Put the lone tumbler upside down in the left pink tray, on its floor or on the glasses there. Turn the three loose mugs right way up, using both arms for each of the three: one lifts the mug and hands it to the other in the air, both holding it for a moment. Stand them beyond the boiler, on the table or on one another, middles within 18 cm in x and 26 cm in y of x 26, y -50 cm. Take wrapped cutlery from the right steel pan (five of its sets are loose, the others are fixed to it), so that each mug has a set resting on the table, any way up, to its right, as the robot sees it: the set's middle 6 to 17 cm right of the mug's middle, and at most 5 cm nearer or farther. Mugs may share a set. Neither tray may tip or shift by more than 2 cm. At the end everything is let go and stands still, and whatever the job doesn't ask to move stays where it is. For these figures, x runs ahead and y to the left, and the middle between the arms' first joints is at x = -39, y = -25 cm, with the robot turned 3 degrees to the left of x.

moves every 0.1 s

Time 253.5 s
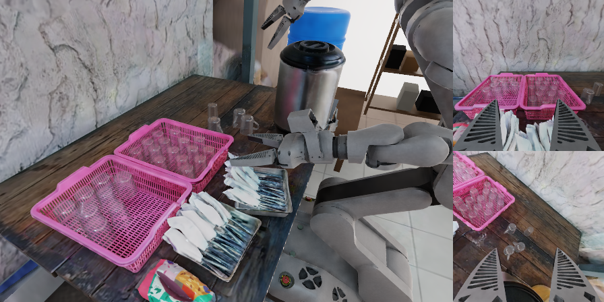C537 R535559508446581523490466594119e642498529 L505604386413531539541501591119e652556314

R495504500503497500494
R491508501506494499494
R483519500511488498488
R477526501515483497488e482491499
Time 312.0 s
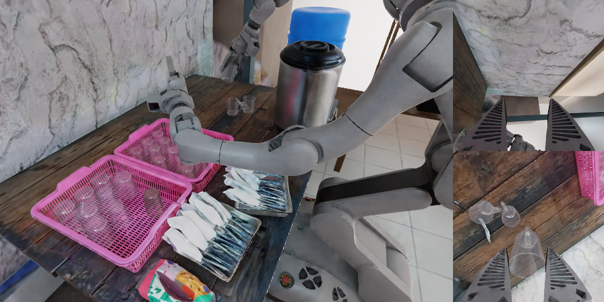C537 R503611565463590522414476456084e613507529 L446577473474485595497401483092e534585352

R532541541505518480500
R526535533504515484500
R523532526504512486500 Le496496494
R515522516502508491500 Le496495493
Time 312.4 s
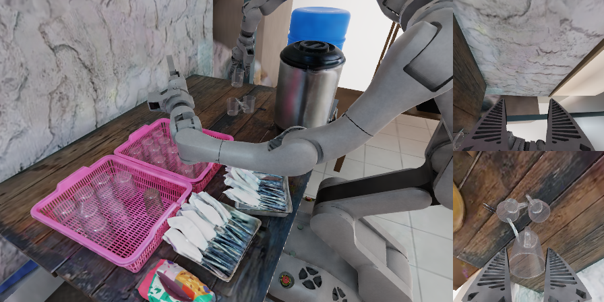C537 R513623578489594532403497475084e600514526 L445576474474484595496402483092e533585352

R508515508501504494500 L497501497
R504508503500501497500
R501504499 L502500501
R501502499 L502501501
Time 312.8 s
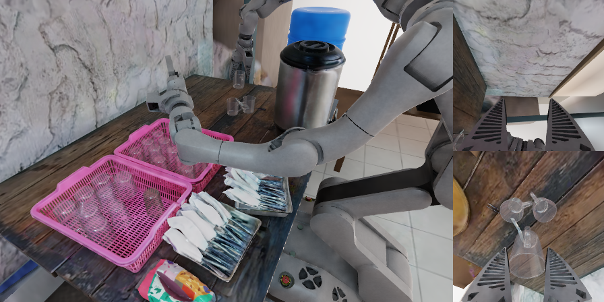C537 R515625580493594533403501477084e596517525 L445576473474484595497402483092e533585351

R500502499
R500502499
R500502499
hold
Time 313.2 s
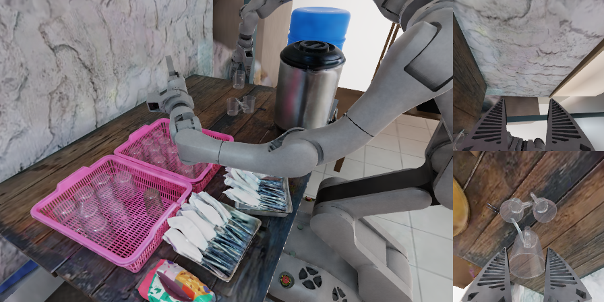C537 R515625579493594533403501477084e596517525 L445577473474484595497402483092e533585351

hold
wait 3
R500504500
R500508500
R500517501
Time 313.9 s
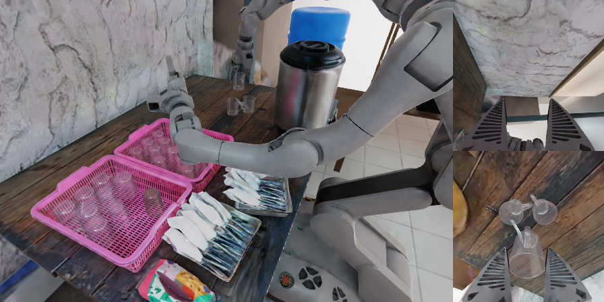C537 R515628579493594532403501476084e596519525 L445577473474484595496402483092e533585351

R500524502
R501533501
R501538501
R502539501
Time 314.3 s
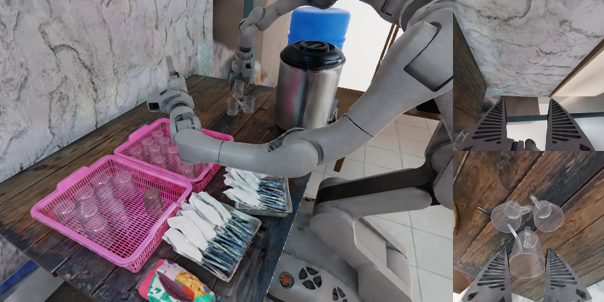C537 R514641579493594532403500477084e594527524 L445577473474484595496402483092e533585351

R502538501
R502533501
R502528501
R502519501
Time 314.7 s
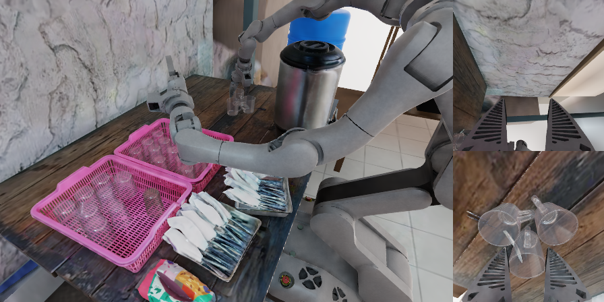C537 R515653579493594532403500477084e591535522 L445577473474484595496402483092e533585351

R502513500
R501507500501500500514
R500504500501500500510
R501499501500500500505
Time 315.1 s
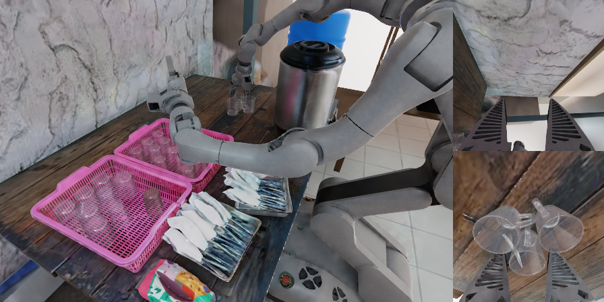C537 R515656579493594532403501477093e591537521 L445577473474484595496402483092e533585351

R501495502
R501484502
R501474502
R502461508501496500500
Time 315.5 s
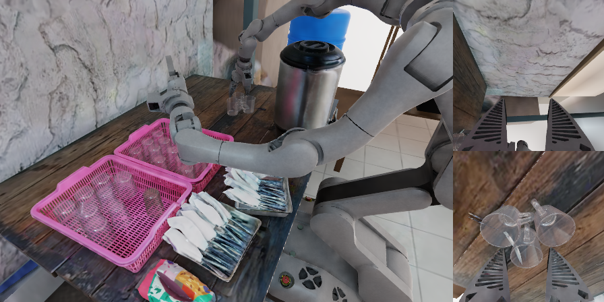C537 R515649578493594532403501475093e593531523 L445577473474484595496402483092e533585351

R503453513502491500500e513459509
R504449518502482501500e520457511
R502448521502475502500
R506457522502474502500
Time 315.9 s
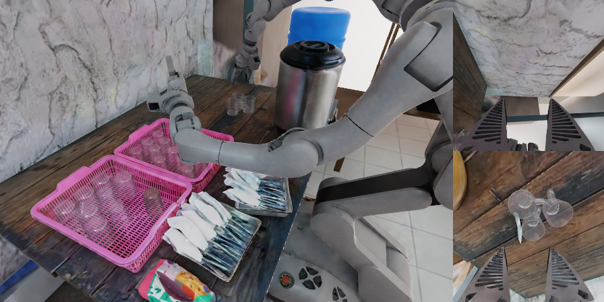C537 R516631586482593531415501448093e600518526 L445577473474484595496402483092e533585351

R507466522502475502500
R506477515501483501500
R505485511500491501500
R503493506500496501500e507504503
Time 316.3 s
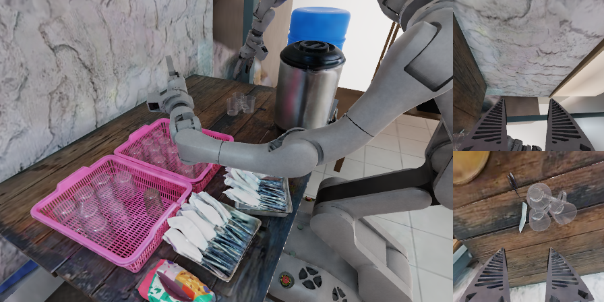C537 R517623591474592528429501430093e604513528 L445577473474484595496402483092e533585351

R503497504e505506503
R504502501
R504503501
R503502500
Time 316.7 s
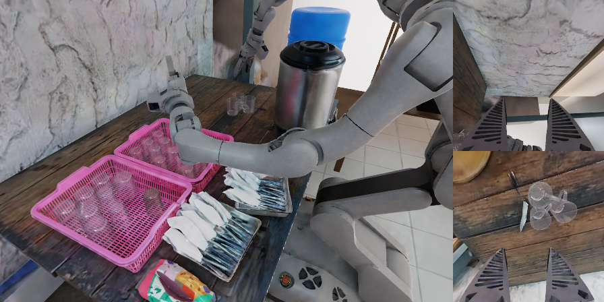C537 R517622591473592527429500430093e605515529 L445577473474484595496402483092e533585351

R502501501
hold
hold
hold
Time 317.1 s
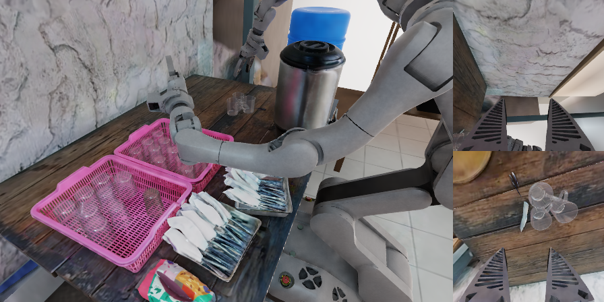C537 R517622592473592528428500430093e605515529 L445577473474484595496402483092e533585351

hold
hold
hold
hold
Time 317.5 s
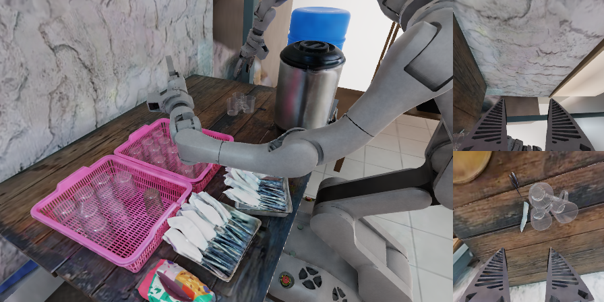C537 R518623592474592528428500430093e605515529 L445577473474484595496402483092e533585351

hold
hold
hold
hold
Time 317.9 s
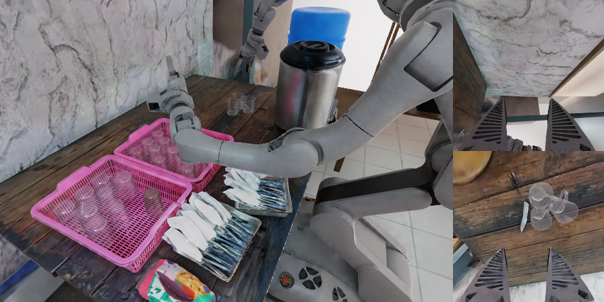C537 R518623592474592528428500430092e605515529 L445577473474484595496402483092e533585351

hold
hold
hold
hold
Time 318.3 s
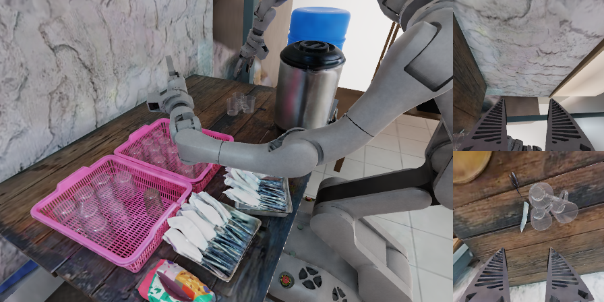C537 R518623592474592528428500430092e605515529 L445577473474484595496402483092e533585351

done
